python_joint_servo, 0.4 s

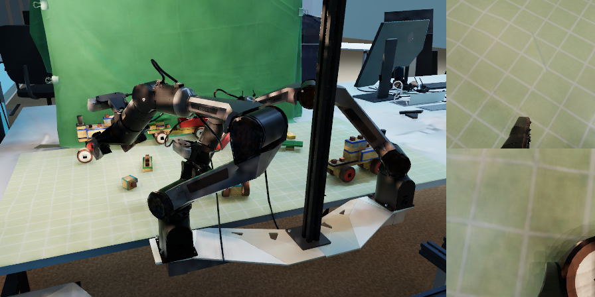R joints 60 134 -109 27 48 -55, 210 217 29, -11 49 -87, 98 18 -3, 51. L joints 35 35 -31 -3 44 3, 170 410 183, 60 40 -69, 54 -84 -2, 71. Camera -689 424 499, 88 -31 -36, -33 -94 0
right.servo_j([1.052, 2.346, -1.909, 0.472, 0.845, -0.953])
right.gripper.move(0.051)
left.servo_j([0.617, 0.616, -0.538, -0.044, 0.768, 0.060])
left.gripper.move(0.071)

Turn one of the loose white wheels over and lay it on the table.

right.servo_j([1.050, 2.368, -1.892, 0.487, 0.778, -0.982])
right.gripper.move(0.040)
left.servo_j([0.606, 0.621, -0.544, -0.041, 0.735, 0.044])
left.gripper.move(0.072)
